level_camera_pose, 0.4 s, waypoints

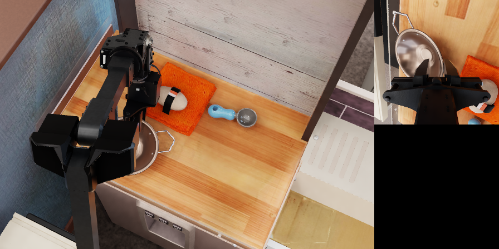R -86 821 390, -10 92 -38, 23 39 89, 22. Camera 861, 0 91 42, 100 0 0
R478705347490592462523539589022

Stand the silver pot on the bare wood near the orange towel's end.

R478707347490592461522540589023
